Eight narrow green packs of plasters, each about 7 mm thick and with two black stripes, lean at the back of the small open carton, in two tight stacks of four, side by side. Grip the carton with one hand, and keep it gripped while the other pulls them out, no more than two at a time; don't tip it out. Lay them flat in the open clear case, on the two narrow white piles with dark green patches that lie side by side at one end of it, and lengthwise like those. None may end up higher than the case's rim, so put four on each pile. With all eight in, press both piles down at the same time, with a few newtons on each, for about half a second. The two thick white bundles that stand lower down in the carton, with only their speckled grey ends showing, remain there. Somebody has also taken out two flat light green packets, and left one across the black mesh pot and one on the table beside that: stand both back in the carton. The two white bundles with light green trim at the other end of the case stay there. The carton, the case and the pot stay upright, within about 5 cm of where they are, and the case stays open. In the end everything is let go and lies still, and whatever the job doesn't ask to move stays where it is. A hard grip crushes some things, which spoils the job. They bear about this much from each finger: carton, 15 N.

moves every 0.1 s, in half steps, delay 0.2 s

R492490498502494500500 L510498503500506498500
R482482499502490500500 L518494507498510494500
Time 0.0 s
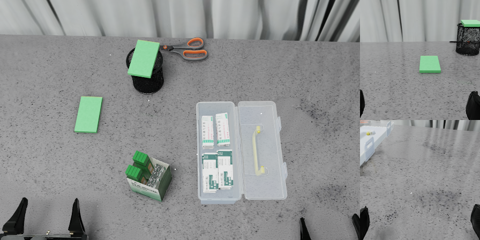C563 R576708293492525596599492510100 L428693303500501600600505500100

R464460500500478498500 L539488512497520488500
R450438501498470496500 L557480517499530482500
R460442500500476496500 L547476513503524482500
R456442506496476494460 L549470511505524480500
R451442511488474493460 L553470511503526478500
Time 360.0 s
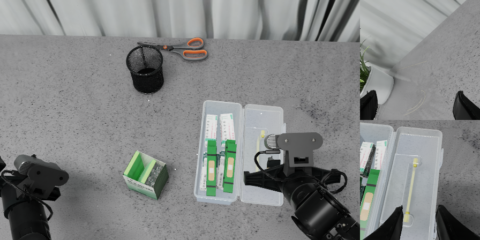C563 R549685316494574566600502507031 L417668320459522589557582505074

R503494510506496500500
R497494512506496500500
R493494512504496502500
R491496513
R489496513
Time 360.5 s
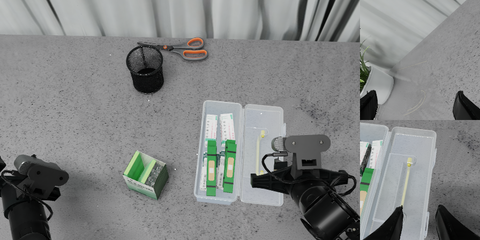C563 R552684315494574567600501508031 L417668320459522589557582505074

R489496513
R489494513506496500500
R491496511
R494498508
R494500506
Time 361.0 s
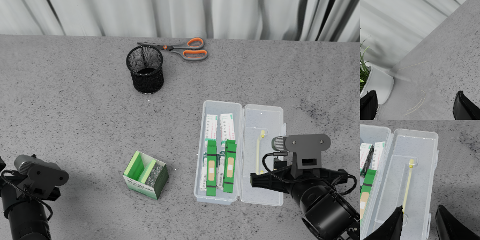C563 R551684316492573568600502509031 L417668320459522589557582505074

R496502504
hold
hold
hold
hold
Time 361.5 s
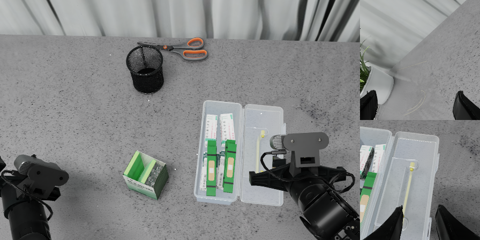C563 R551684317493572569600501509031 L417668320459522589557582505074

hold
hold
hold
hold
hold
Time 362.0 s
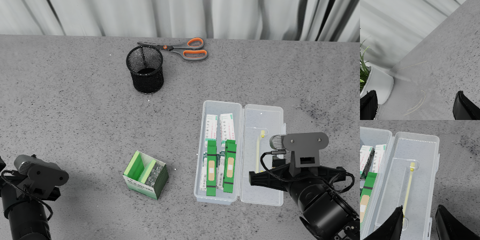C563 R551684317493572569600502509031 L417668320459522589557582505074

hold
hold
hold
hold
hold
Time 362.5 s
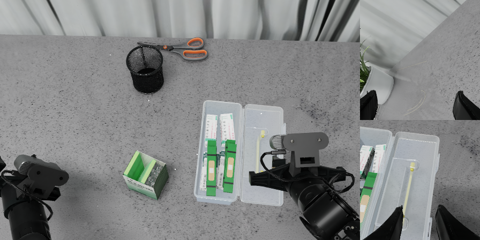C563 R551684317493572569600502509031 L417668320459522589557582505074

done
